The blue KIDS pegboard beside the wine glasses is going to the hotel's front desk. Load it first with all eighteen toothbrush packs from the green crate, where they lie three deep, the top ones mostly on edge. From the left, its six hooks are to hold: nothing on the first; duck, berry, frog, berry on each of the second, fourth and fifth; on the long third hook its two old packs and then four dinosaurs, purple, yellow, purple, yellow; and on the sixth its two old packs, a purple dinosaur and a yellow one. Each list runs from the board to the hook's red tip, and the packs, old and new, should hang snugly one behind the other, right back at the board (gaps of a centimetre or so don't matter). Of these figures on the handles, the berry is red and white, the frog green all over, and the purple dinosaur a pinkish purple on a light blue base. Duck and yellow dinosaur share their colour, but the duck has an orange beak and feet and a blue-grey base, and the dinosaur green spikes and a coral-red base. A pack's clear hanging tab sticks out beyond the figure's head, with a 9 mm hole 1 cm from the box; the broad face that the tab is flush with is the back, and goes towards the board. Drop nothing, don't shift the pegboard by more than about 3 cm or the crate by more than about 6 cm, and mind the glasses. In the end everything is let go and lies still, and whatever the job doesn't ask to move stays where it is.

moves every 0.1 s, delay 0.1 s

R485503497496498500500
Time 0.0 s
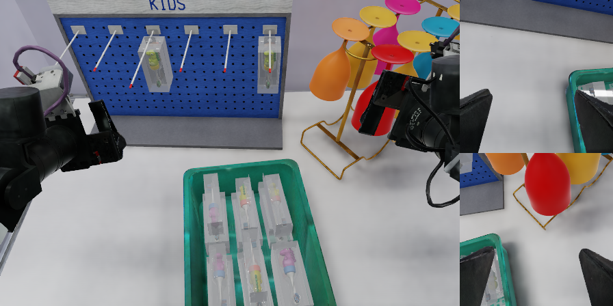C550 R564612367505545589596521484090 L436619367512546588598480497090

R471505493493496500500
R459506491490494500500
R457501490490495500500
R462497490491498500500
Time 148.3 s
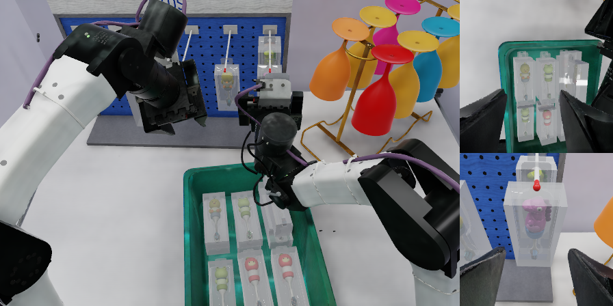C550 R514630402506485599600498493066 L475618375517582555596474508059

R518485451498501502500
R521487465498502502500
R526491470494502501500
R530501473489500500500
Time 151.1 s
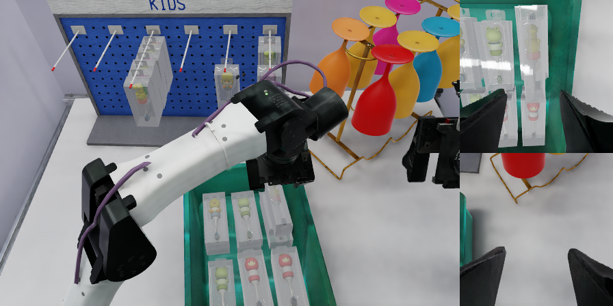C550 R576618350498551586600502501066 L517643357500588547599495509059

R495503497498495498500 L496515500501497507500
R498500499500497498500 L497517499501497507500
L498519499500498507500
R499498501 L498518499501498507500
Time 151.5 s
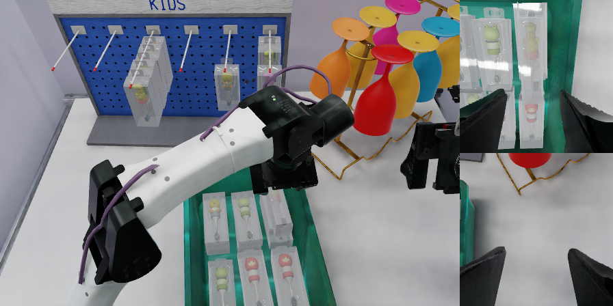C550 R575619349496553585600501504066 L518645357498588547599496510059

L498516500501498506500
L498515501501498506500
L497514501501498506500
L495512502501498505500
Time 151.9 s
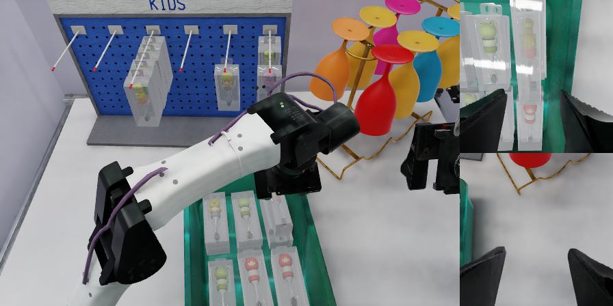C550 R575619349496553585600500505066 L519647356497588547599498510059

L495508503501498505500
L494506503502498504500
L494506503502499504500
L493506503501499504500
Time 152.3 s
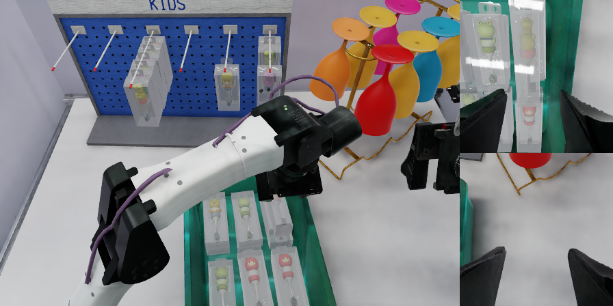C550 R575619349496553585600500505066 L519648356496588548599498511059

L494507502501499504500
L495507501500499504500
L496507500500499503500
L497506499
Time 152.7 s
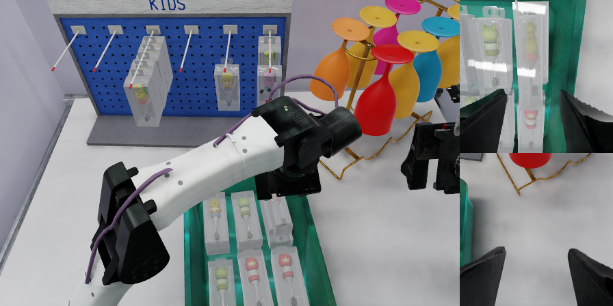C550 R575619349496553585600500505066 L518649357494587549599501512059

L497504499
L499501499
hold
hold
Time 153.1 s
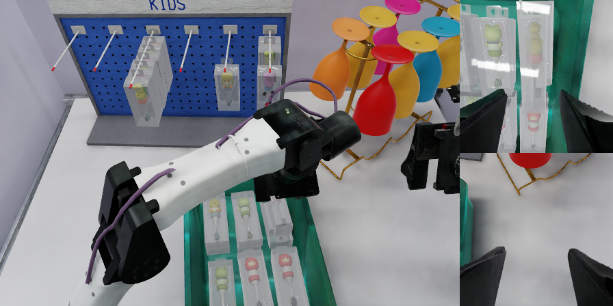C550 R575619349496553585600500505066 L517650357492587549599502512059

L503505493
L506511487501500498500
L506517485
L507513486502500496500
L508495495504500493500
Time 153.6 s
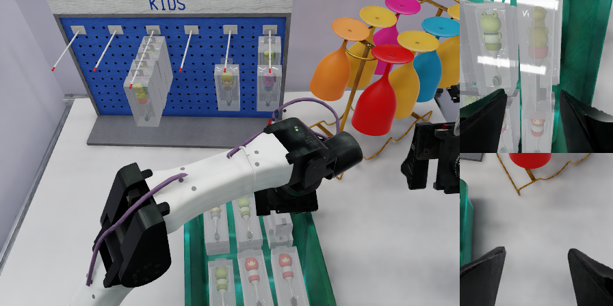C550 R575619349496552585600500505066 L517661351487588545599509511059

L508486503505499491500
L507484505505499491500
L504488504504499492500
L502491503503500494500
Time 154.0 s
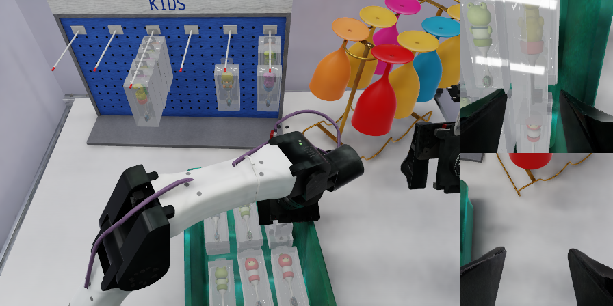C550 R575619349495552585600500505066 L518663351489588547599506511059

L502491502503500494500
L502489503503500494500
L501489502503500495500
L501487502503500495500
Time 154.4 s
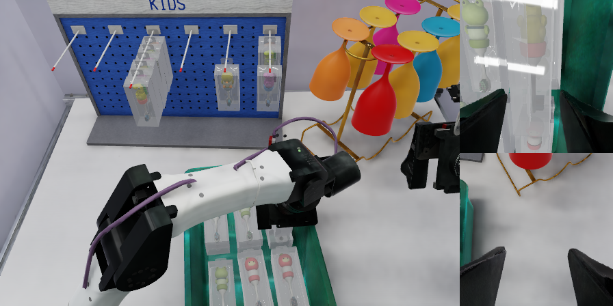C550 R575619349495552585600500505066 L517667351488588546599507511059

L502484503503500495500
L502482503503500495500
L502480503503500494500
L502480503503500495500
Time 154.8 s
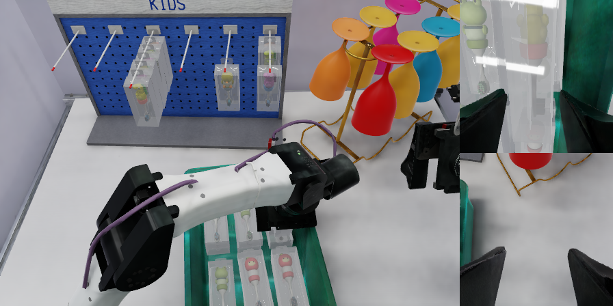C550 R575619349495552585600500505066 L517668351488588546599507511059

L502480503503500495500
L502480503503500495500
L502481502502500495500
L501485502502500496500
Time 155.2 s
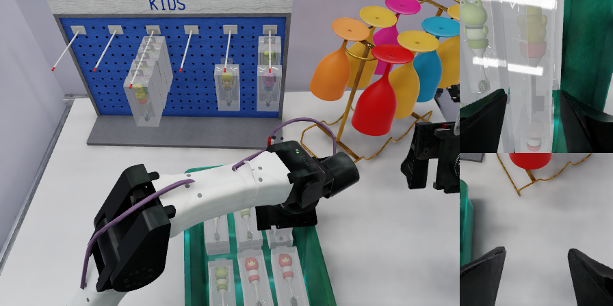C550 R575619349495552585600500505066 L518663351492587548599503512059

L501494501
hold
L500506500
L499507500
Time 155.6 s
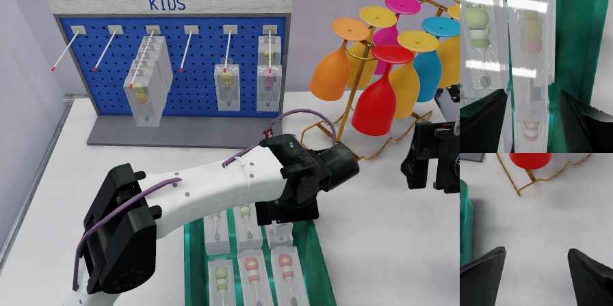C550 R575619349495552585600500505066 L518661351494587549599501512059

L499507500
L500506499
L499506499
L499506499
L499506500
L500505500
L500505500
L500505499
L500503499
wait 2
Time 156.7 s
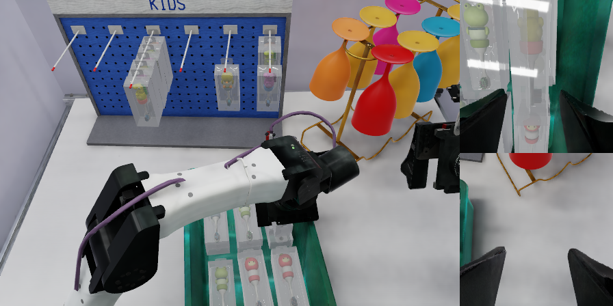C550 R575619349495552585600500505066 L518662351493587549599501512059

hold
R500500500500500500516 L500500500500500500460
R500500500500500500516 L500500500500500500460
R500500500500500500512 L500500500500500500468
L500500500500500500487
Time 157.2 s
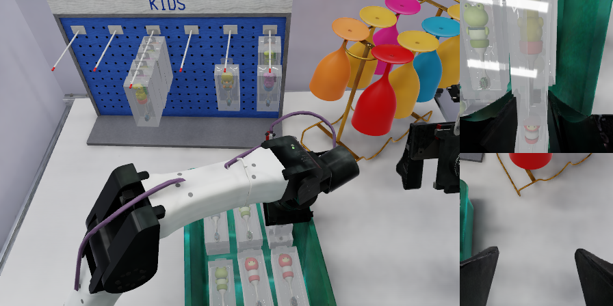C550 R575619349495552585600500505081 L518662351493587549599501512030

L500500500500500500488
L500500500500500500488
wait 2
L498490498499500501490
L497481497
R489504501497497507500 L500469499501501499490
R478508503495494513500 L505458502503501495490
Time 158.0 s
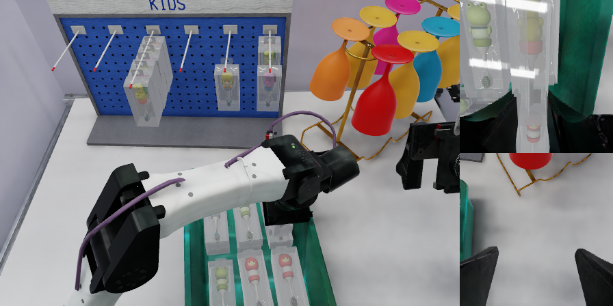C550 R575619350494552585600501506081 L518660351493587548599502512030

R468511504493492519500 L503455503506503490490
R461514505491490523500 L498456503508504487490
R459515505491489525500 L496457498512507483490
R458515504491489526500 L499453496515510478490
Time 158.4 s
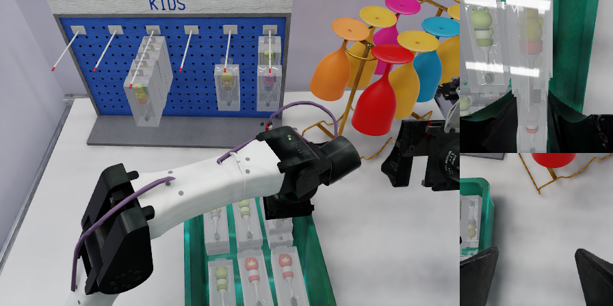C550 R567621351480555581598517512081 L516656350497586551600498509030

R457516503491489526500 L506453495518512474490
R456520502490488526500 L514456495520515472490
R456521501489488526500 L519463497520517473490
R457520502489488526500 L523467498521519474490
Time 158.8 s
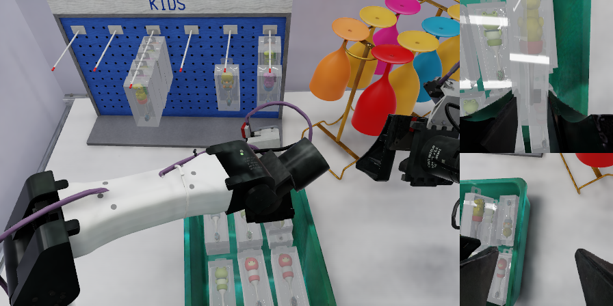C550 R556624354460553575590539520081 L512650347517578560598481498029

R457518501489488526500 L526467505521520474490
R457517501489488527500 L527466511521521474490
R459516501490489525500 L527464518521521475490
R463514500491490523500 L526462522521519476490
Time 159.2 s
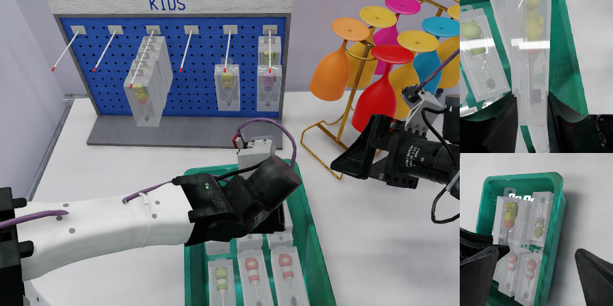C550 R544629356440546566575562524081 L515651347540565564591467476029

R469511499492491519500 L522462524520516478490
R475509500494493515500 L520461518516512481490
R480509500495495511500 L518460510513509484490
R484510499495496509500 L516459506510507486490
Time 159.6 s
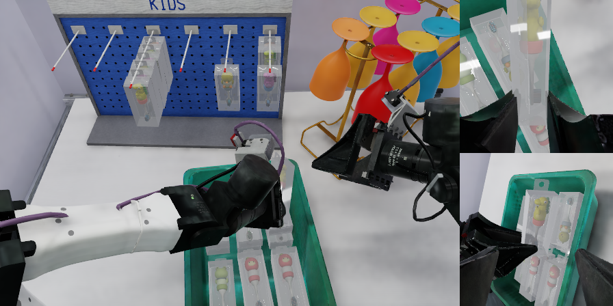C550 R537630358431539561565571527081 L517650352551555566586462465029

R487512499495496507500 L512463504508505488490
R489513499495497506500 L508468503506504490490
R489515498494497505500 L507470503506503491490
R489515497494497504500 L505473503505502492490
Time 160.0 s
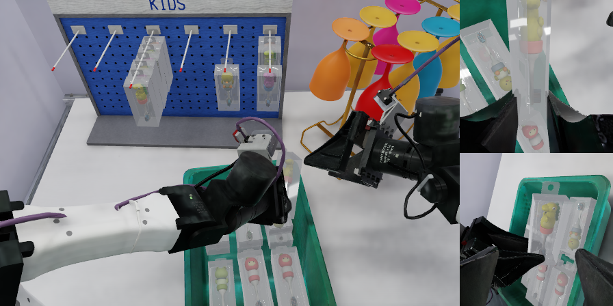C550 R534630359429537560561574527081 L519647352555551566583459462029

R491514496494497504500 L504481503504501494490
R495514495495498503500 L503492502502501497490
R497514494495498502500
R498514493495498501500 L500504500
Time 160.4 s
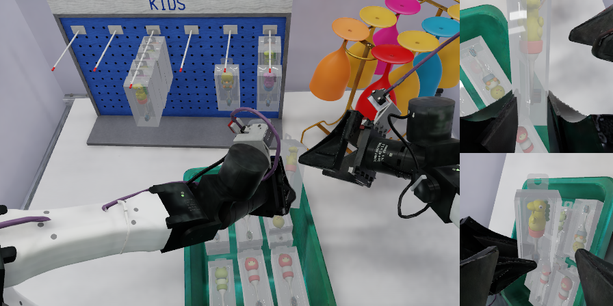C550 R532630360428535560560575528081 L520641353559544567580455459029

R498513493495498501500 L499505500
R498513493495498501500 L499505500
R498512494495498501500 L499505500
R499509496496499501500 L499505500
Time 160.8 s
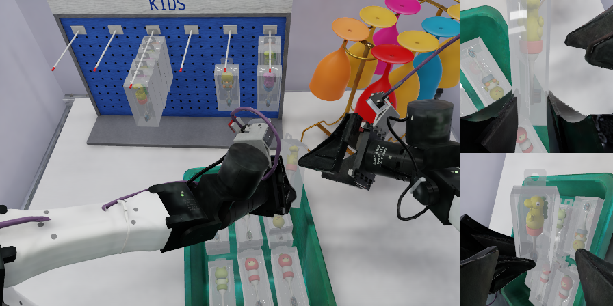C550 R532633359427537557559577526081 L520641353560544567579455459029

R499504498 L499505500
L499505500
L499505500
L499505500
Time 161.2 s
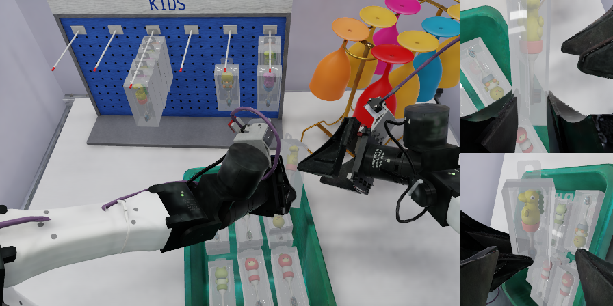C550 R532633359426537557558578525081 L520641353560544567580455459029

L500504500
L500504500
L500503500
L500503500
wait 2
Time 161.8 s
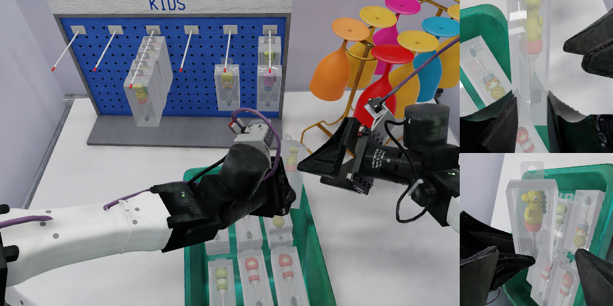C550 R532633359426537557558578525081 L520642353559545567580456459029

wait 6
R495501502
R490503503502500500500
R486505506
R486507511
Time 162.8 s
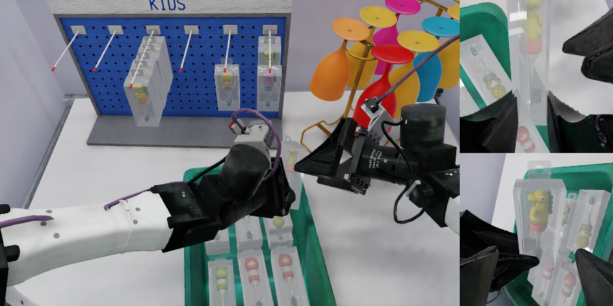C550 R529633358425536555557577527081 L520642353559546567580456459029

R488510514
R491509515501503500500
R493506514501503500500
R496504511501503500500
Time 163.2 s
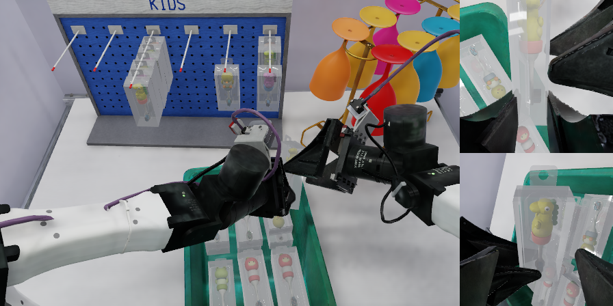C550 R525636361425536555557577527081 L520642353559546567580456459029

R496504510501503500500
R496503509501503500500
R495504510
R495505510
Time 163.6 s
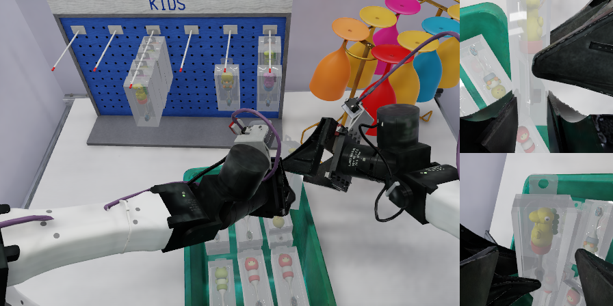C550 R523636362425536556557577527081 L520642353559546567580456459029

R497504509
R499502508
R500500507
R501500506
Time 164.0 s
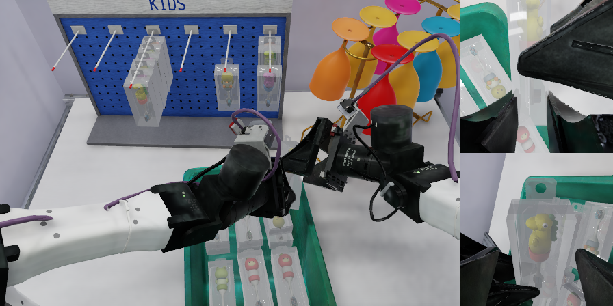C550 R522637363425536556557578527081 L520642353559546567580456459029

R501500505
R501500505
R501500504
R500500503
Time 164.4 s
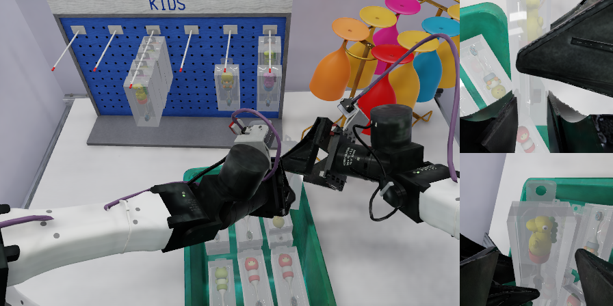C550 R522638364426536556557577527081 L520642353559546567580456459029

R500499502
hold
hold
hold
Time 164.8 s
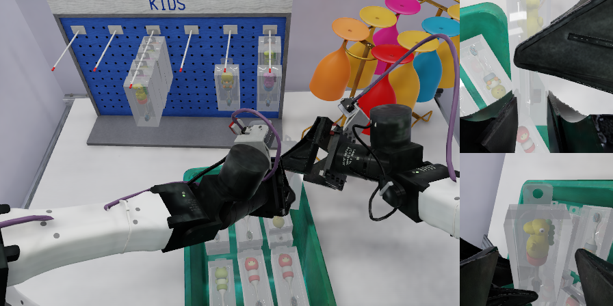C550 R522638364426536557558577526081 L520642353559546567580456459029

hold
R500499500500500500460
R500499500500500500460
R500499500500500500464
R500499500500500500486
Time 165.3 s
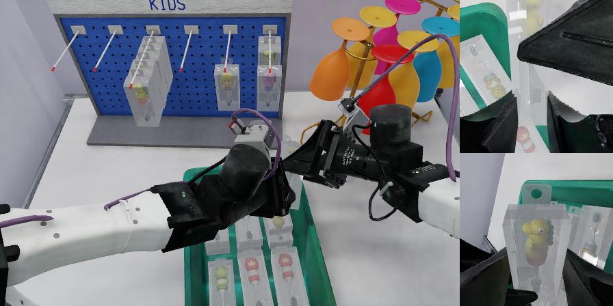C550 R522638364426536557558577526049 L520642353559546567580456459029

R500499500500500500487
R500499500500500500487
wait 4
L500499500500500500538
L500499500500500500538
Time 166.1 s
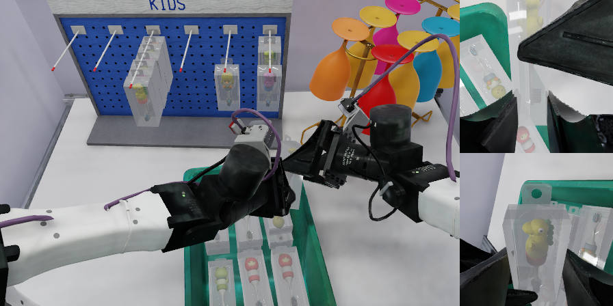C550 R522638364426536557558577526049 L520642353559546567580456459033

L500499500500500500532
hold
hold
hold
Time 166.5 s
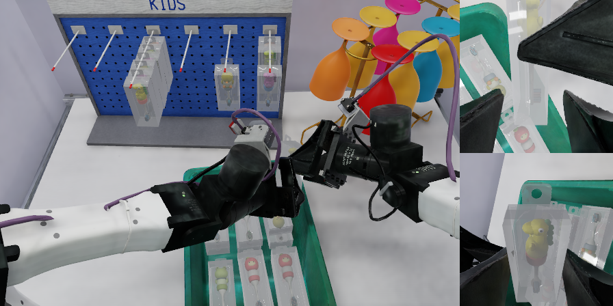C550 R522637364426536558558577526049 L520642353559546567580456459066

hold
L491493490
L483488481
L469484478500499501500
L457483477501498501500
L460495482500497503500
R499498503504503497490 L456507489500496505500
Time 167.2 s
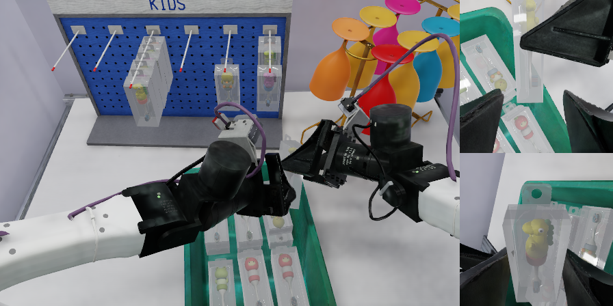C550 R522638364427536557558577526049 L512632348560541568578454458066

R498497507507506495490 L454516496499496508500
R497495510510508493490 L446519499499495509500
R499492513512510492490 L442513502501495509500
R501489516515512491490 L443509500502496508500
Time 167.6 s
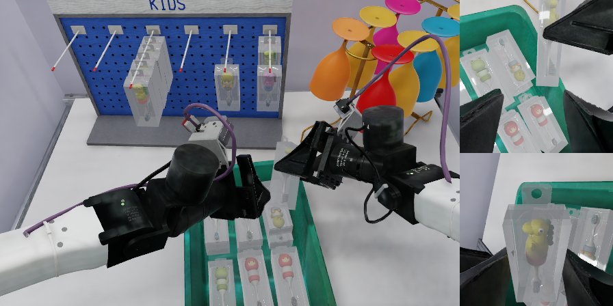C550 R520639365431539561563573525049 L499632349555543572582457463066

R502486517517513491490 L445510498502497508500
R503486515515510494490 L461515496500499508500
R503484516515510494490 L462516497499500508500
R504484518516511494490 L462517497499500509500
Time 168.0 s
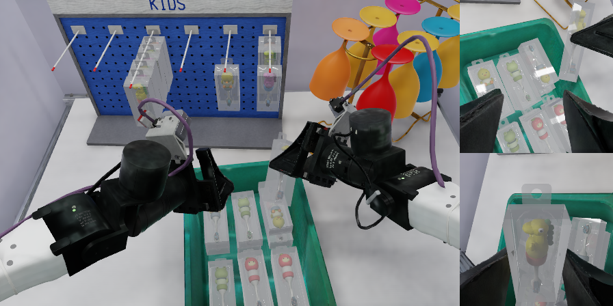C550 R520638368441539571572565525049 L485629351550541577585461466066

R502484518517512492490 L453518499499499509500
R501483515515509494490 L464516496499500508500
R503483516515510494490 L465514496500500507500
R504482518516511494490 L465515496500500508500
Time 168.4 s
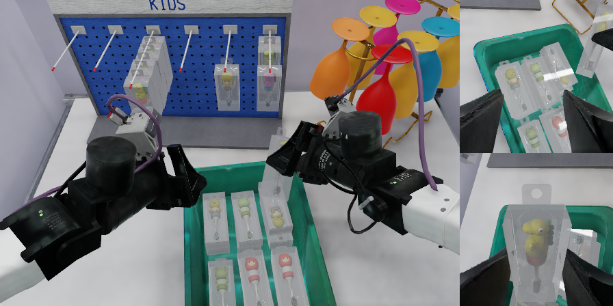C550 R519637370448536578578557525049 L473628353545540580588464469066

R502482519517512493490 L456515499500499509500
R502484516515510495490 L465515498500499508500
R502485518515511494490 L468512497500501508500
R503486519515512493490 L469514497500501508500
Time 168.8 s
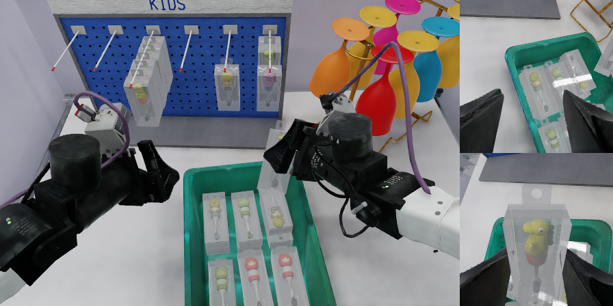C550 R518635372455532584583550525049 L463626355539538584591468472066

R502487520516513492490 L460513499501500508500
R503487517513510494490 L469513498500500507500
R504485517514511495490 L472511497501501507500
R504483518515512494490 L473510497501502508500
